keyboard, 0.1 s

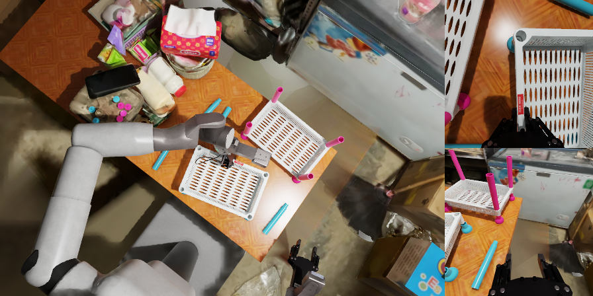R 266 1020 -179, 35 50 79, 91 0 -41, 47. L 34 1082 104, 18 96 -23, -37 -15 -92, 12. Camera 1150, 0 99 14, 100 0 0

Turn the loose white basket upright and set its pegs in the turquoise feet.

L> d1 w1 i1 x12
